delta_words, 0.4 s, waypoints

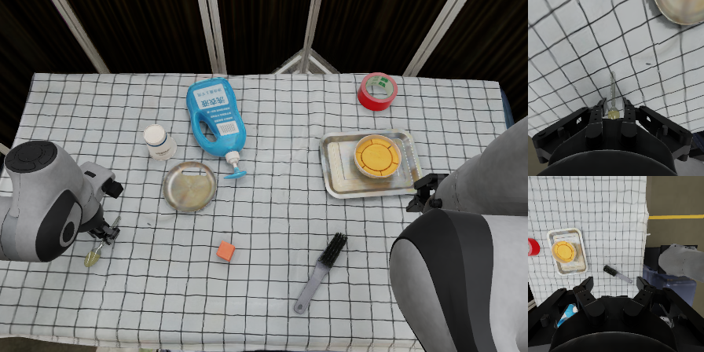R 240 519 103, 2 100 -2, -4 -2 -100, 85. L -365 787 162, -8 98 -16, 91 1 -41, 32. Camera 827, 1 93 37, 100 -1 0

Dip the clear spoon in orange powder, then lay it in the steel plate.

L down 17 away 6 tipaway 0 close 1
